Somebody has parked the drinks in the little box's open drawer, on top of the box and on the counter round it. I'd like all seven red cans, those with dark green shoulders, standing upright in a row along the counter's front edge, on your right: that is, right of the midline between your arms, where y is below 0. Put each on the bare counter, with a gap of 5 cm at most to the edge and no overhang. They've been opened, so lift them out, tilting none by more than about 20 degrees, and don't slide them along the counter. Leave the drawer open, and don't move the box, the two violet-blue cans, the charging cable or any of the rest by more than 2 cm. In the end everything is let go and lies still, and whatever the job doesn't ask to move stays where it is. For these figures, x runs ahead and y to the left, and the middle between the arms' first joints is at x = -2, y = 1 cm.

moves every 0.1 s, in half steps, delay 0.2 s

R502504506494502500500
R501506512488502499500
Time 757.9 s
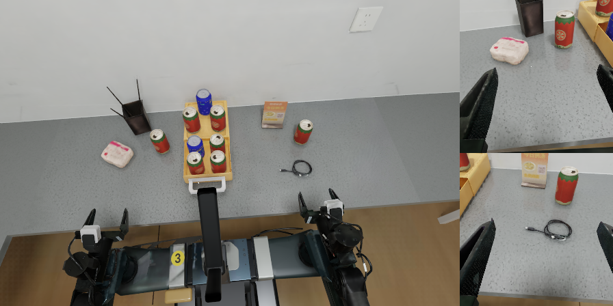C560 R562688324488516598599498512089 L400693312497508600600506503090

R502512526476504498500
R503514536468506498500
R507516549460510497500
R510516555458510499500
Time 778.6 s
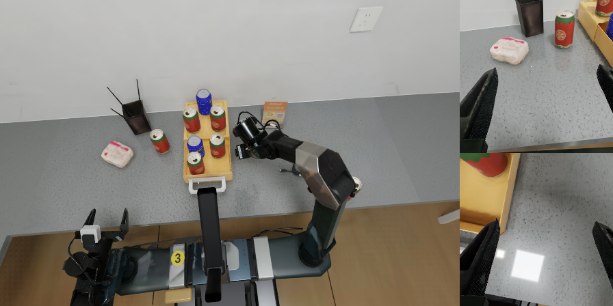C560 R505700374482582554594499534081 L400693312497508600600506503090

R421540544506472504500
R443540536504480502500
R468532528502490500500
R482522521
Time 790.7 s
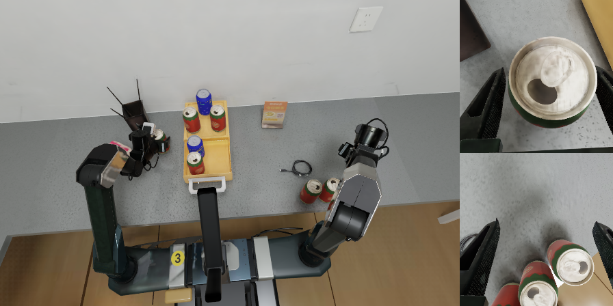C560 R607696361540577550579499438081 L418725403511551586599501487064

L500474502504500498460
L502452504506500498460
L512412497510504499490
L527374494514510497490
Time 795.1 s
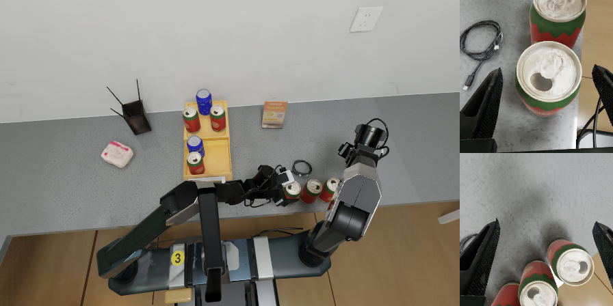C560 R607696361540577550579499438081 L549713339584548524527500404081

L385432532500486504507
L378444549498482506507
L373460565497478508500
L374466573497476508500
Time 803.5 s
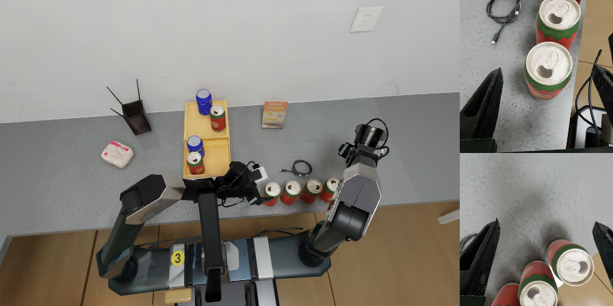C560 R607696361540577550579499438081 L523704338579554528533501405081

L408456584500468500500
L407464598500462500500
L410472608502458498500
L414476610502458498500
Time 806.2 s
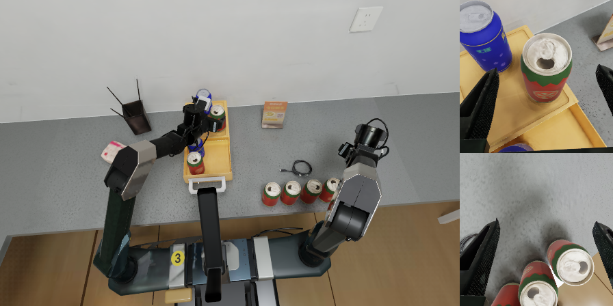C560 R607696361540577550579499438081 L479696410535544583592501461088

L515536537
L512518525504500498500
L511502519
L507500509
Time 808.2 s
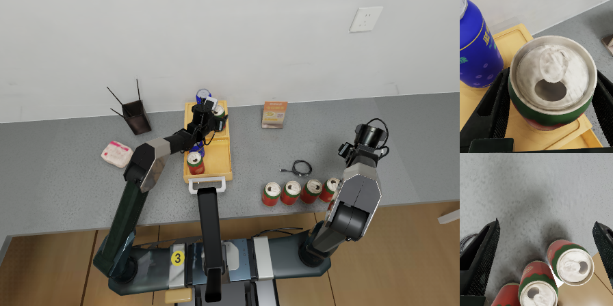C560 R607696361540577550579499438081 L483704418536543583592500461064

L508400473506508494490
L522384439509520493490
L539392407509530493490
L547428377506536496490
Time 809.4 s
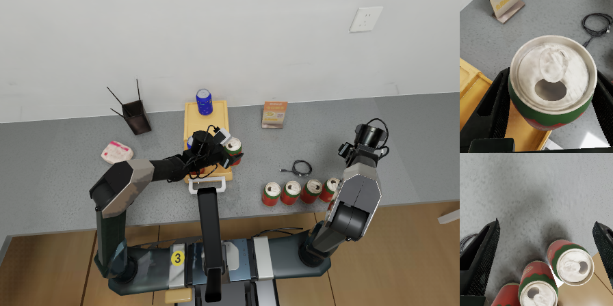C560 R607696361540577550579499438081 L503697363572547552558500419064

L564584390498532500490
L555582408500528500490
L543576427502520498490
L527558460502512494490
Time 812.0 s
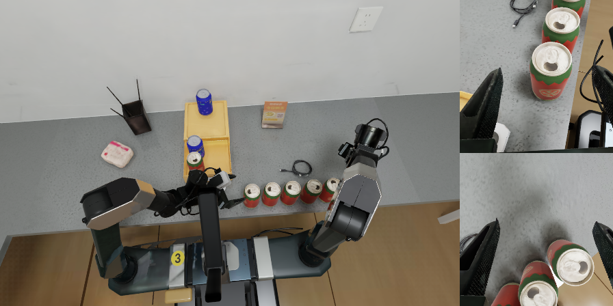C560 R607696361540577550579499438081 L497701336583542537540501408084

L357490562488464521500
L359502566484460523500
L365506568482458523500
L393520568480464521500
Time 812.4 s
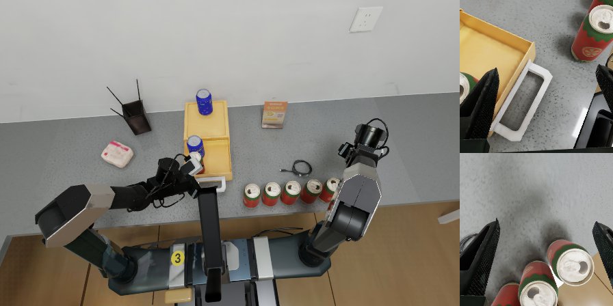C560 R607696361540577550579499438081 L470699346566556550560500420088

L417532568481468519500
L454538559485478513500
L480538551489484509500
L499524538496490504500
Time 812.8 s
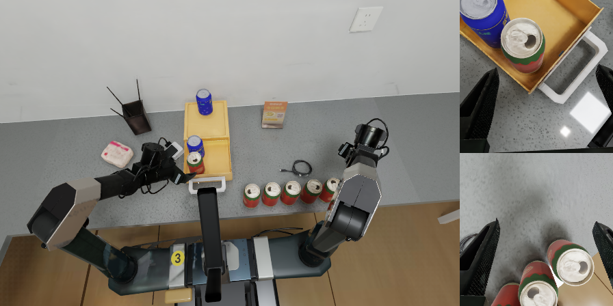C560 R607696361540577550579499438081 L453704359548569554575500434088

L506514529
L505506514
L499502508
hold
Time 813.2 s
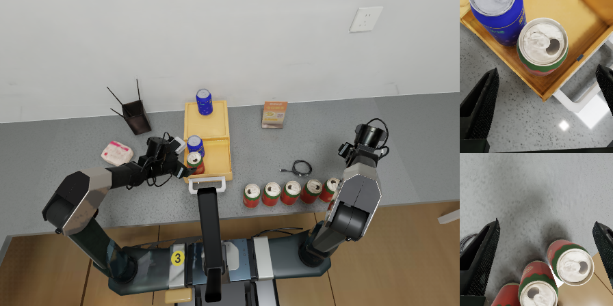C560 R607696361540577550579499438081 L454707364544572554577500436088

hold
L504524506498500502500
L509550513494500504500
L517572521494500504500
L522578528
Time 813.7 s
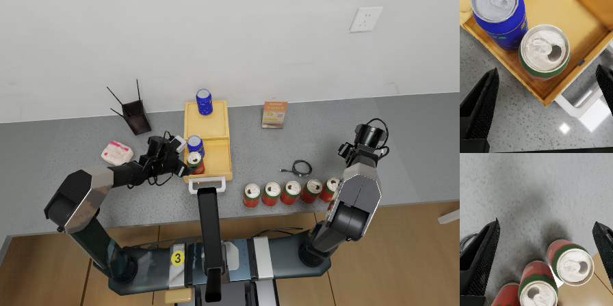C560 R607696361540577550579499438081 L455710366545571554577500436088

L522562528500498502500
L518548523
L515530517500500498500
L513516515502500498500
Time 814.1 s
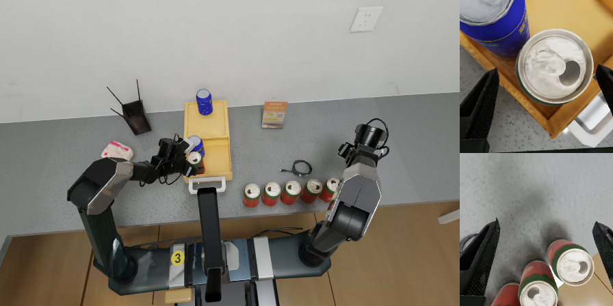C560 R607696361540577550579499438081 L459722371543573554578501437088

L507506509
L504502502
hold
hold
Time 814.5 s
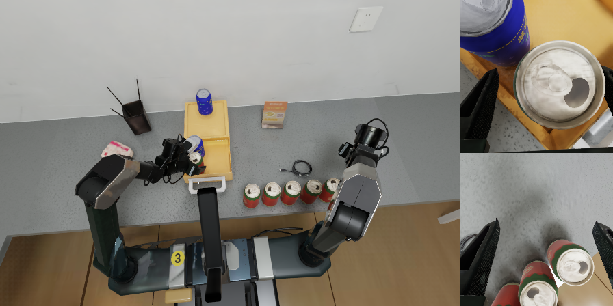C560 R607696361540577550579499438081 L460723373544571555578501437088

hold
L502500498500500500460
L500500498500500500460
L500498500500500500460
L500498500500500500460
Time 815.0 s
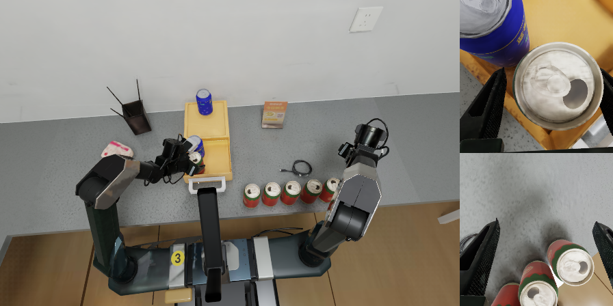C560 R607696361540577550579499438081 L461723373544571555578501437064

L500476502502500498460
L502456506506500496460
L504426506506500496490
L505398510508500495490
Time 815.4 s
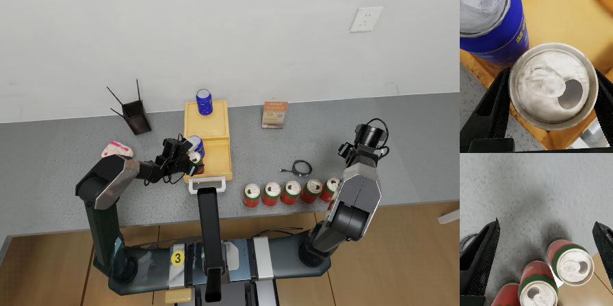C560 R607696361540577550579499438081 L460722372543572554578500437065

L507384509508500495490
L508384505506500494490
L510382497506502496490
L512376495506504496490
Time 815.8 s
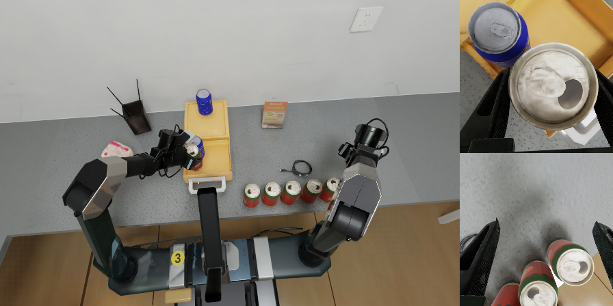C560 R607696361540577550579499438081 L460706372544572554578500437065

L520388479506506496490
L523406466504506496490
L533438434502512496490
L542458417502518496490
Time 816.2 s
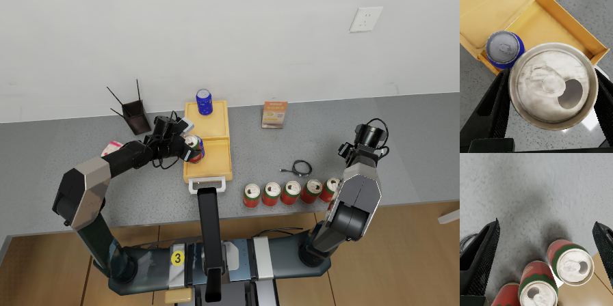C560 R607696361540577550579499438081 L463688368545572553576500435065

L552494393502520498490
L554524384500520500490
L543536401500516500490
L531530430502510500490
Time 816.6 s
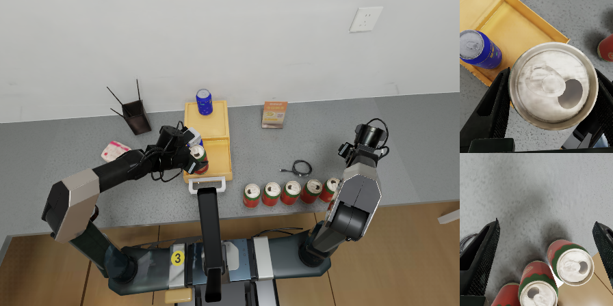C560 R607696361540577550579499438081 L472687349550572548568500427065

L535528436502514498490
L543534427500522500490
L548548439498522502490
L551560458498520502490
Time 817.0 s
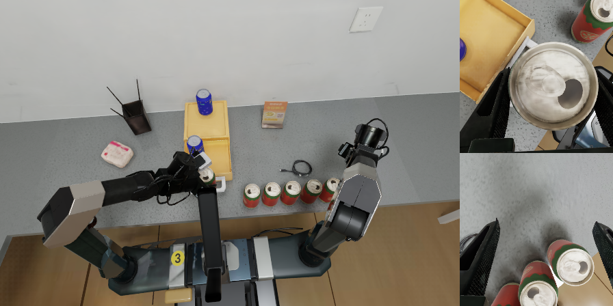C560 R607696361540577550579499438081 L479695335554573542561501420065

L561580492498520502490
L567596517498520504490
L564588533500518500490
L556574534500516496490
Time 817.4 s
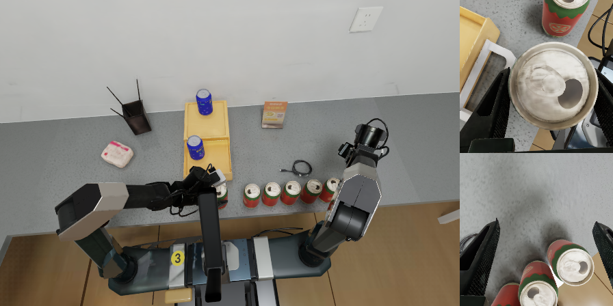C560 R607696361540577550579499438081 L491710331558575532548500413065

L536550527503510492490
L519542517505504492490
L507528509504502494490
L506516506502500494490
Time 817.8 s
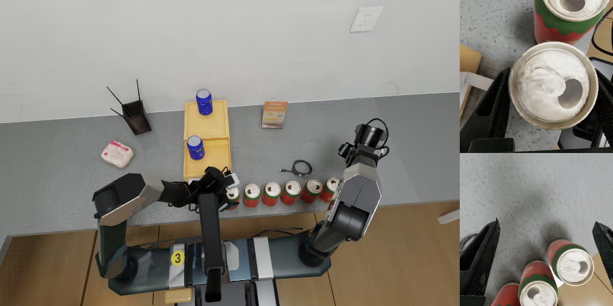C560 R607696361540577550579499438081 L498723335562574528541500409065

L506500506502500494490
L500500504
hold
hold
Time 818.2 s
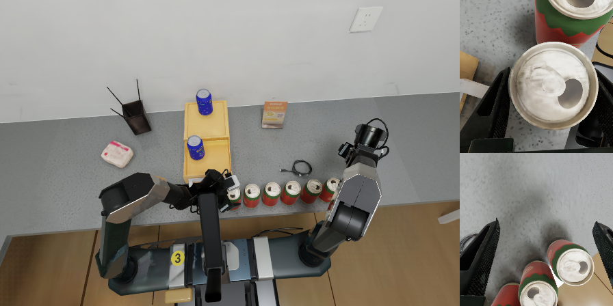C560 R607696361540577550579499438081 L499725336564572529541500409065

hold
hold
hold
hold
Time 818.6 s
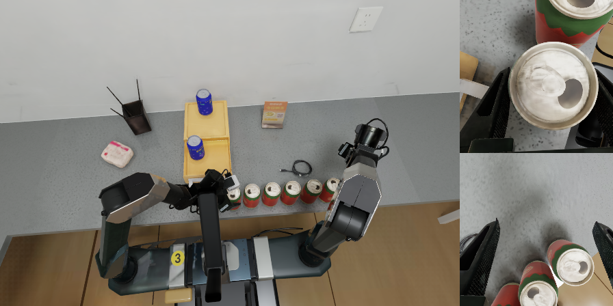C560 R607696361540577550579499438081 L499725336564571529541500409065

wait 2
L500498500500500500518
L500496500500500500518
L494476500502500498515
L490460497502500494500
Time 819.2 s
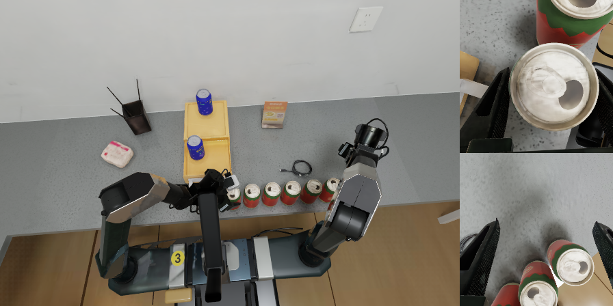C560 R607696361540577550579499438081 L499725336564571529541500409079

L475428490505498492500
L461410483504498494500
L451410478502500498500
L448422474498500502500
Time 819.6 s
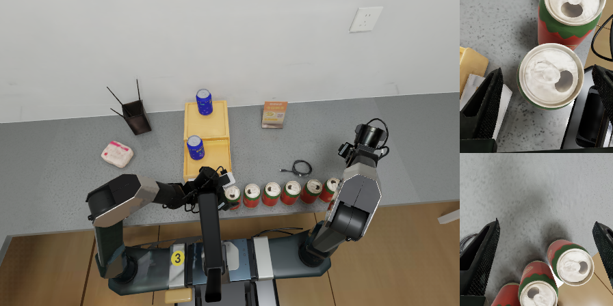C560 R607696361540577550579499438081 L494713335566568531541501409081

L458442477
L467456484498500502500
L479472488498502504500
L485484491
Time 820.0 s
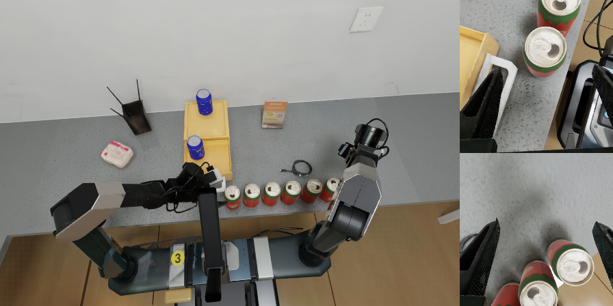C560 R607696361540577550579499438081 L486701331565569530541501409081

L492492495
L496500498
hold
hold
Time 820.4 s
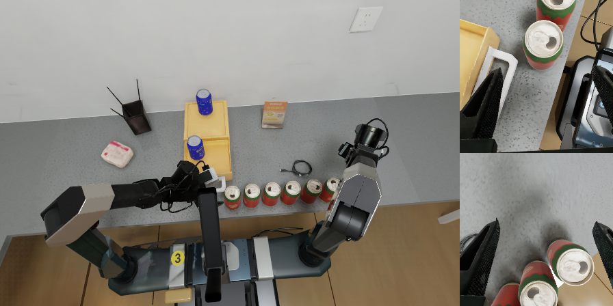C560 R607696361540577550579499438081 L484699330565570530541501409081

hold
hold
hold
hold
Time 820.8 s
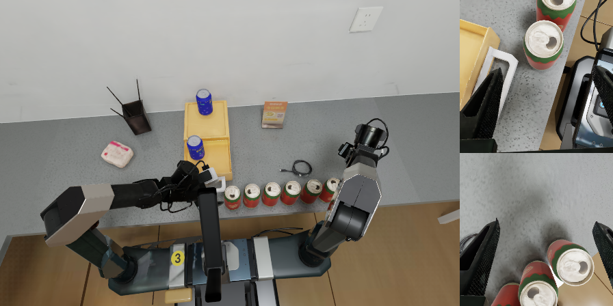C560 R607696361540577550579499438081 L484699330565570529541500409081

hold
hold
hold
hold
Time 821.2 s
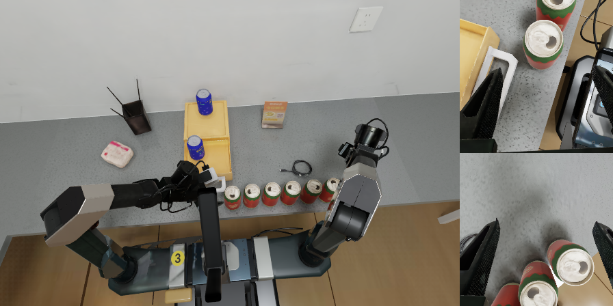C560 R607696361540577550579499438081 L484699330565571529541500409081

hold
hold
hold
hold
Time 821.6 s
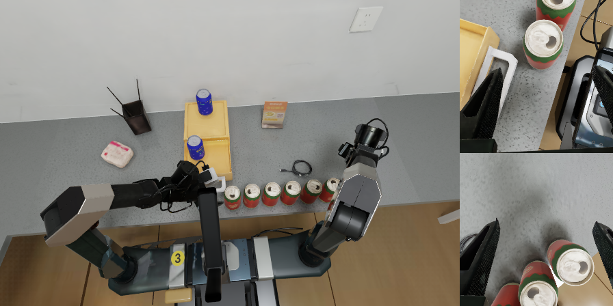C560 R607696361540577550579499438081 L484699330565571529541500409081

done
